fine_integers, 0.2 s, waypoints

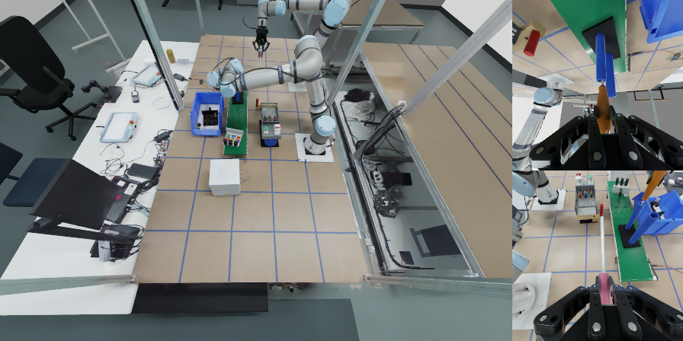R 396 -302 272, 1 46 -89, 100 -3 0, 20. L 570 -8 293, -31 -84 -44, 94 -34 0, 28. Camera 461 1142 1032, -4 -49 -87, -100 0 5
39630,-30248,27238,-19844,-19247,-4895,2029,57043,-751,29327,18413,12947,-11493,2751

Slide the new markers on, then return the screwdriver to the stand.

39628,-30248,27229,-19844,-19242,-4892,25,57044,-730,28627,18402,12973,-11539,5
